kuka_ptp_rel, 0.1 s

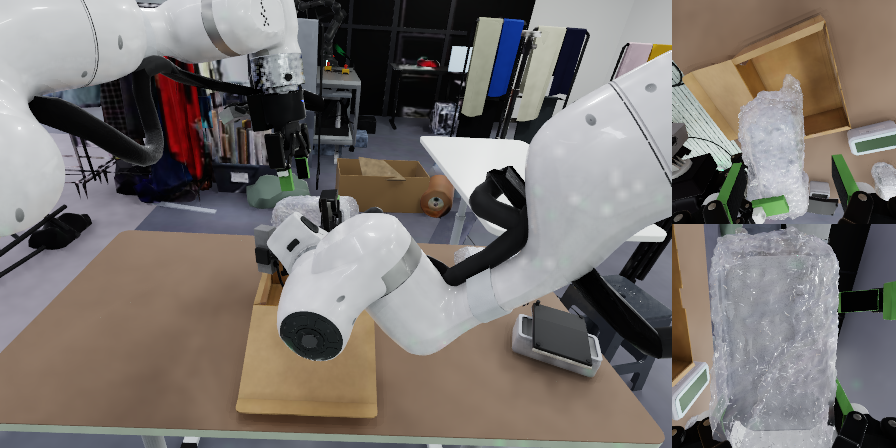R joints -27 9 83 -130 -111 110 35, 519 -10 252, 99 -8 -13, 14 14 98, 80. L joints -27 23 2 -65 -13 85 -99, 558 68 306, -15 -18 -97, 96 -27 -10, 80. Camera -104 6 588, 87 -2 -48, 0 -100 5

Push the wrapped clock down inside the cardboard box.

R: PTP_REL {A1 0.97, A2 1.09, A3 -0.85, A4 0.64, A5 -0.36, A6 -0.48, A7 -0.96}
R: GRIP(40.1)
L: GRIP(79.6)
